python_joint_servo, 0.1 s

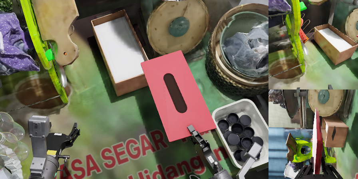R joints -55 18 -14 -123 94 -15 24, 303 -158 176, 99 16 0, 0 0 -100, 15. L joints -2 68 28 -125 -69 25 20, 442 188 180, 74 -36 -57, -42 -91 2, 68. Camera 118 86 1101, 36 -14 -92, -35 -94 0
right.servo_j([-0.955, 0.318, -0.242, -2.148, 1.645, -0.265, 0.410])
right.gripper.move(0.015)
left.servo_j([-0.030, 1.188, 0.497, -2.189, -1.204, 0.429, 0.342])
left.gripper.move(0.068)

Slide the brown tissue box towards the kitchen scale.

right.gripper.move(0.000)
left.servo_j([0.005, 1.239, 0.448, -2.198, -1.218, 0.433, 0.314])
left.gripper.move(0.070)
